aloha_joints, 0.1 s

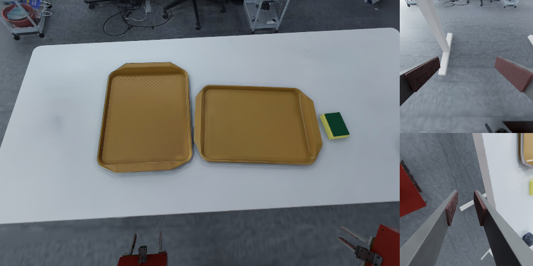R joints 145 -88 -109 -116 20 135 -40, 447 -214 33, 51 8 -86, 83 -32 46, 26. L joints -68 -90 103 -105 20 37 -22, 489 394 -245, 75 -1 -66, 1 -100 2, 94. Torso joints 503. Base. Camera 477 232 711, 42 -7 -90, -7 -100 4
[-1.194, -1.572, 1.803, -1.835, 0.357, 0.643, -0.388, 1.00, 2.528, -1.540, -1.906, -2.022, 0.341, 2.356, -0.693, 0.28, 0.503, 0.000, 0.000, 0.000]

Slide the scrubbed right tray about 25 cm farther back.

[-1.194, -1.572, 1.803, -1.835, 0.357, 0.643, -0.388, 1.00, 2.528, -1.540, -1.906, -2.022, 0.341, 2.357, -0.693, 0.28, 0.517, 0.000, 0.000, 0.000]
